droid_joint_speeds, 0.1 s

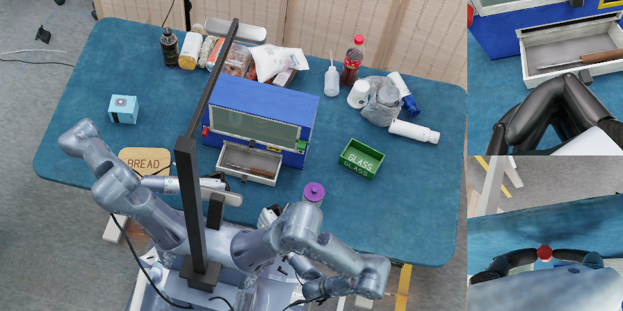R joints -3 -98 3 -84 -130 54 -93, 225 -154 17, 69 -20 -70, 27 96 -1, 16, tips -1 96 113, -14 113 143, -20 78 90, -37 80 83, -54 81 72. L joints -39 -88 6 -93 113 52 93, 280 62 69, 74 -10 -66, -20 -98 -8, 23, tips -1 96 119, 19 116 149, 19 79 82, 36 83 73, 54 83 67. Camera -562 -215 1787, 47 13 -87, 26 -96 0

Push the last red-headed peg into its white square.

[0.04, 0.37, 0.16, -0.58, 0.09, -0.23, -0.12, 1.00, 0.000, 0.000, 0.000, 0.000, 0.000, 0.000, 0.000, 0.000, 0.000, 0.000, 0.000, 0.000, 0.000, 0.000, 0.000, 0.00, 0.00, 0.00, 0.00, 0.00, 0.00, 0.00, 0.72, 0.000, 0.000, 0.000, 0.000, 0.000, 0.000, 0.000, 0.000, 0.000, 0.000, 0.000, 0.000, 0.000, 0.000, 0.000]
